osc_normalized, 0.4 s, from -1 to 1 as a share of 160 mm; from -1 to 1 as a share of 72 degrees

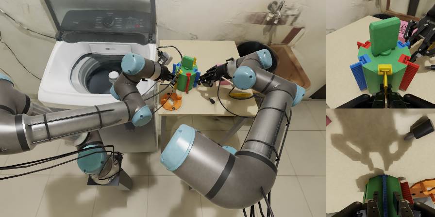R 393 -202 956, 29 62 -73, -90 43 0, 31. L 382 -68 982, 42 -57 -70, -81 -59 0, 6. Camera -184 3 1611, 52 -1 -85, 0 -100 2

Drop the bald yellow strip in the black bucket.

[0.066, -0.034, 0.526, -0.017, 0.168, -0.259, 0.17, 0.000, 0.000, 0.000, 0.000, 0.000, 0.000, 1.00]
